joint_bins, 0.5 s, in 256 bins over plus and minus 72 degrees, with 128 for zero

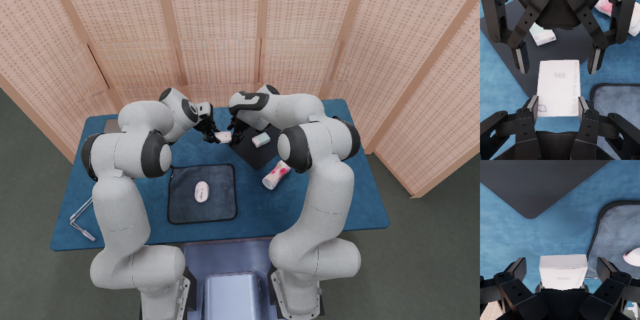R joints -10 30 25 -111 33 140 30, 606 -26 125, -1 54 -84, -100 -1 1, 85. L joints 0 27 -12 -111 -41 136 64, 605 31 134, -1 -54 -84, -100 0 1, 46. Camera -183 -26 1176, 53 -3 -85, -6 -100 0

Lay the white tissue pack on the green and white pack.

128 128 128 129 128 128 128 254 128 127 128 128 128 128 128 18
